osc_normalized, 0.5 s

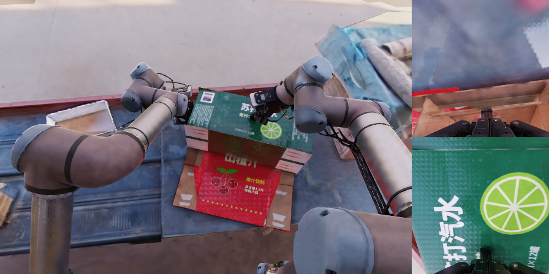R 565 -188 203, 16 39 -91, -93 36 -1, 0. L 645 19 54, -39 -64 -66, 85 -52 0, 1. Camera 60 25 995, 48 -4 -87, -8 -100 0

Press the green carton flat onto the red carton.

[0.000, 0.000, 0.000, 0.000, 0.000, 0.000, 0.99, 0.013, 0.038, -0.031, 0.000, 0.000, 0.000, 1.00]
